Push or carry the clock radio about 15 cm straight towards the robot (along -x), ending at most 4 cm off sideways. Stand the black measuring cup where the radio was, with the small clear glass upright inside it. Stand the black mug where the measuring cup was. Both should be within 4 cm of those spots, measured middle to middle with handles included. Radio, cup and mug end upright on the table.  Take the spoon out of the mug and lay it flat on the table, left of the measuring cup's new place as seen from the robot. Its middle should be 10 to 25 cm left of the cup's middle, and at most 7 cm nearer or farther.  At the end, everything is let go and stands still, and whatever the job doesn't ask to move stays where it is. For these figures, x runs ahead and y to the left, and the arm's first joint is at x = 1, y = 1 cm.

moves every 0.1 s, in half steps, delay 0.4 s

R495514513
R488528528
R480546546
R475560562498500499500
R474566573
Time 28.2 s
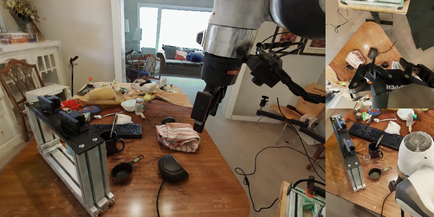C526 R537554336500600510444508418084e649476289

R473568577
R473566577498498499500
R473566574
R473564574498498499495
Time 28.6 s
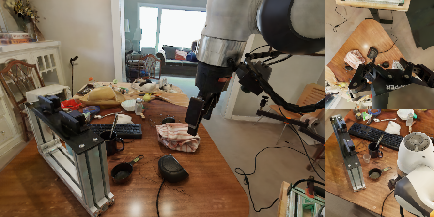C526 R534561342499600509443506418084e645474291

R473562574499496497495
R472562576499496497494
R467560576
R464558577498498499500
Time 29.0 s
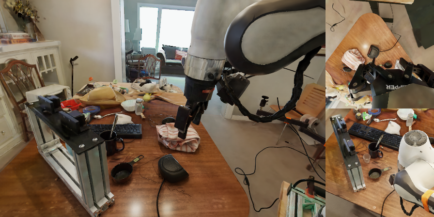C526 R530572351499600507442505419084e636473297

R463558578
R462558580497498498500
R464560581
R461562582
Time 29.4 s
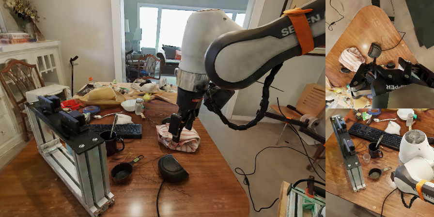C526 R527582360499600506442504419078e627472304

R461562582498496499500
R462562580
R461562582498496499495
R463562583499496497494
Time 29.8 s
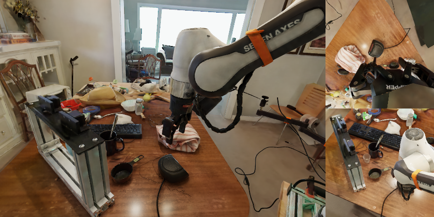C526 R524591369499600503441502419078e618473313

R461562582
R461564582499496497500
R463560578
R469546565
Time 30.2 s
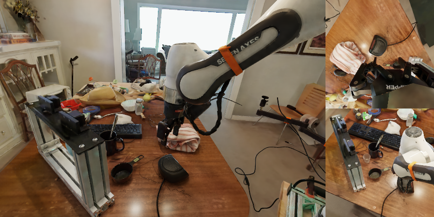C526 R520600378499600502442501419073e608476321

R473538558
R476530553500496500500
R478524550
R480522546
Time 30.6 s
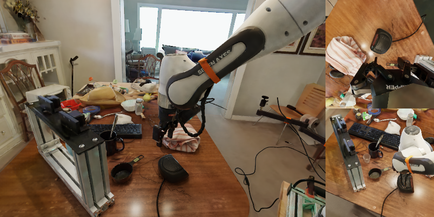C526 R516610387500600500441500419072e601481329

R483518541
R484516535
R486512531
R486512531
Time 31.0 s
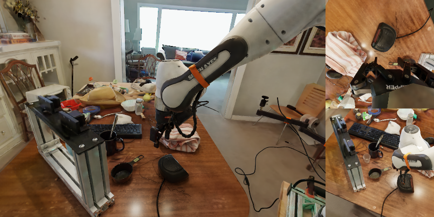C526 R514614391500600499442499419072e596484334

R488510532
R488510532
R490508529
R493504524
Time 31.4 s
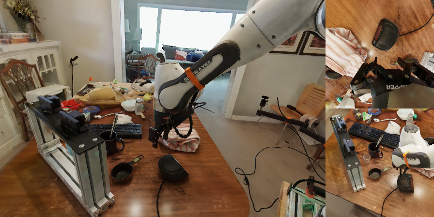C526 R513617394500600499442499419072e594487337

R495500520
R496498519
R496496519
R496496519
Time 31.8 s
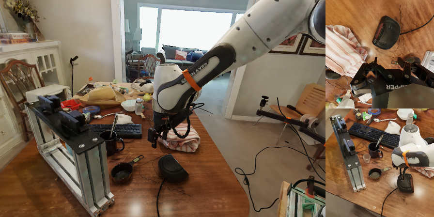C526 R512618395500600499442499419072e593488338

R497498517
R497500512
R499502506
hold
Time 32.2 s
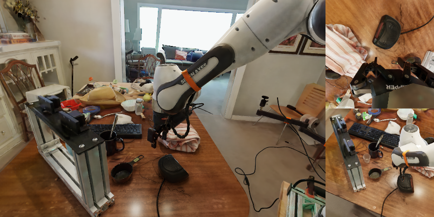C526 R512618396500600499442499418072e593488338

hold
hold
hold
hold
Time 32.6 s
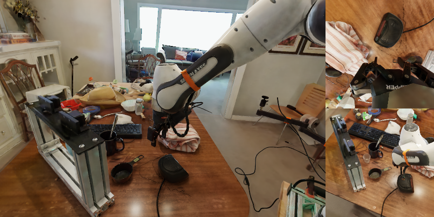C526 R511618398500600500443500418072e592489339

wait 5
R500518496
R501538494
R501566494
R500586493
R501600491
R501604491
R505590487
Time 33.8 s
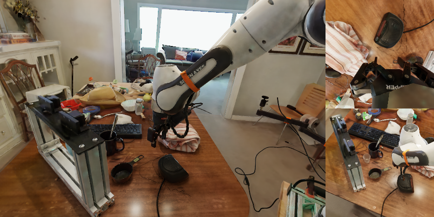C526 R511620398500600500443500418072e591490340

R511576485
R520548482
R528526477
R535508472502506501500
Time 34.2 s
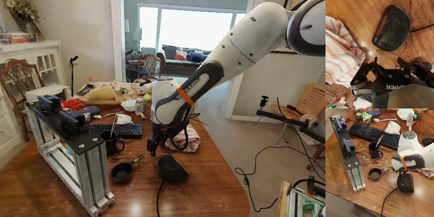C526 R512635396500600499444499417072e587495344

R542498469504506500500
R554492460504506500500
R566486451504506500500
R578484442503506499500
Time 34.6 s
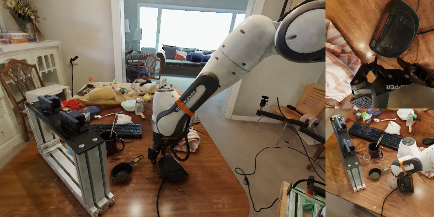C526 R514642394500600498445499417072e585498345

R589486434501506498500
R594486430501506498500
R594486430503506499500
R593484429502506501500
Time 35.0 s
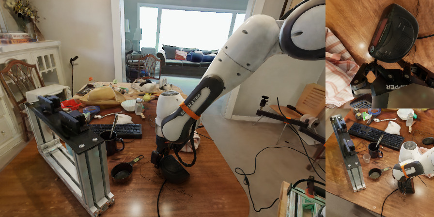C526 R517643390500600499445499417072e586496344

R589484431502506501500
R573484446502506501500
R566484451502508501500
R559484455502508501500
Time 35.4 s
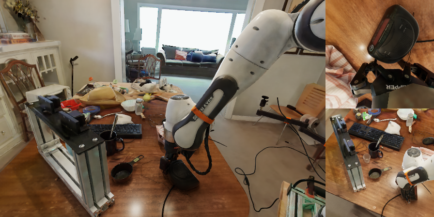C526 R528643382500600499445499416072e590491340

R554486460502508501500
R549486464500508500500
R542486469500508500500
R537486473502508501500
